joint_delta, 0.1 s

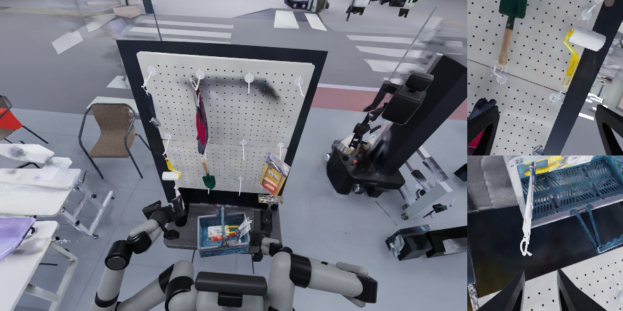R joints -30 84 -75 -144 -106 5 -32, 339 -100 276, 67 34 -66, -18 94 31, 29. L joints 38 65 127 -141 16 -48 -73, 282 256 647, 93 -3 -36, -11 92 -36, 89. Camera -120 5 1356, 68 2 -73, 6 -100 3

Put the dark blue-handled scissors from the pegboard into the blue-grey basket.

done
